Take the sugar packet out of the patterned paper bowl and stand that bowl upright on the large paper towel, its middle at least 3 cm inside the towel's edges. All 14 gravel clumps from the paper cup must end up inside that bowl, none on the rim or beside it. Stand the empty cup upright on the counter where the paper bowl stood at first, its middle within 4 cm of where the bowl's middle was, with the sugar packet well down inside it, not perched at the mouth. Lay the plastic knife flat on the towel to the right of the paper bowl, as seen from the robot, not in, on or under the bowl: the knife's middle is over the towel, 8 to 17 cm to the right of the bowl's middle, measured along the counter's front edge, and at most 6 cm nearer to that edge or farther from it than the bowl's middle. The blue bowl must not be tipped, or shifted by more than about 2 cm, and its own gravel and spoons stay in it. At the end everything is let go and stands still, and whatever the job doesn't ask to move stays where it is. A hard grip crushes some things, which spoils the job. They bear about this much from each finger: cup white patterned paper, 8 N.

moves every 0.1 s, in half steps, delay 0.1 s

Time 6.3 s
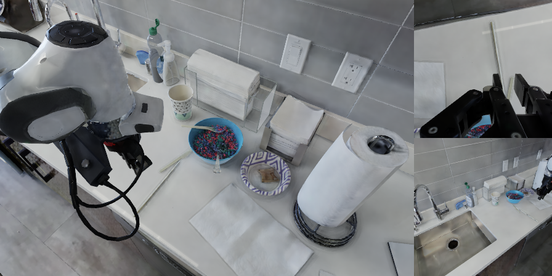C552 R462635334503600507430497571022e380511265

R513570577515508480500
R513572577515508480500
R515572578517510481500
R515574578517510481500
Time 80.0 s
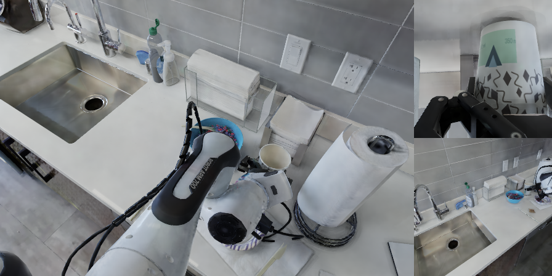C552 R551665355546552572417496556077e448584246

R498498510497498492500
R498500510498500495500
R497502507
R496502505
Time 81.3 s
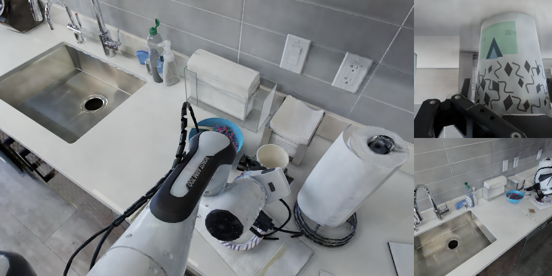C552 R551665357548551571417500556087e448585247

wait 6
R493500486
R484500476
R477500466
R473498460
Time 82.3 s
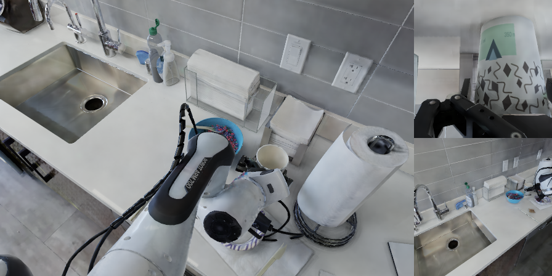C552 R550666355548551571417500556087e448585244

R471496460
R471494462
R463486449496488500500
R456480440494478500500
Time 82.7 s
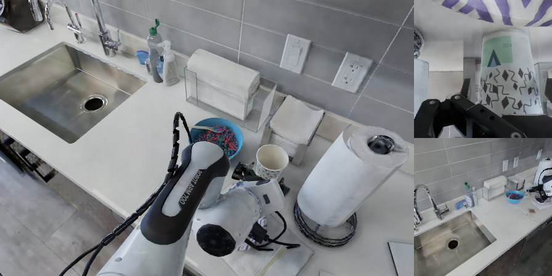C552 R546666348548551571418499557087e446583237

R451468427489464500500
R446458418487452501500
R456464436488460502500
R453464432486458503500
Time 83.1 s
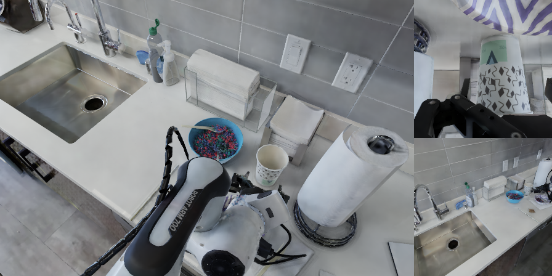C552 R542661338537553576410500543087e443577228

R447466434484454502500
R457476453487462501500
R458474441485460500500
R455472433482454501500
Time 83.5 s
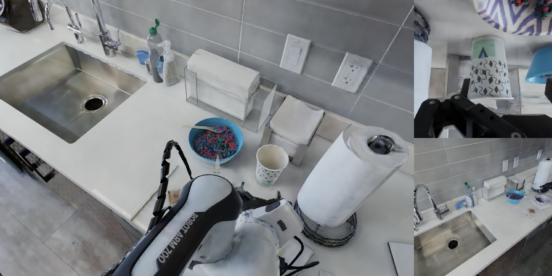C552 R537657331523557579404500528087e438569221

R462480447485462500500
R464474437485460500500
R459470433485454500500
R438476441485452500500
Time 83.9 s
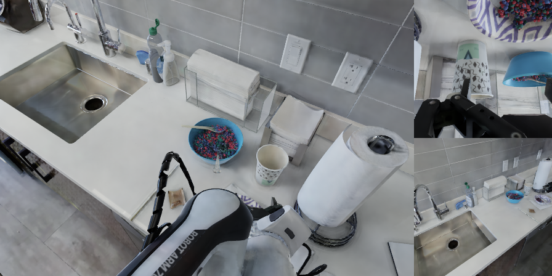C552 R530654323507561579400499509087e434564218

R424482448484452497500
R427490463486460496500
R419502487490468498500
R411512506492476499500
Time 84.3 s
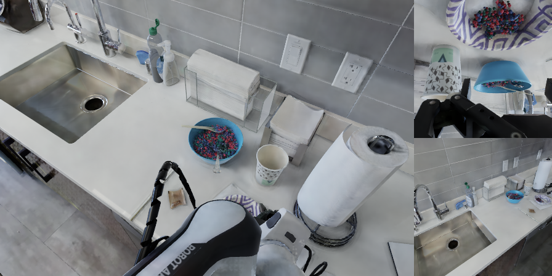C552 R521652317493566575400499491087e431559217

R402520517493480497500
R425514512495484496500
R431514514496488494500
R431516519496490494500
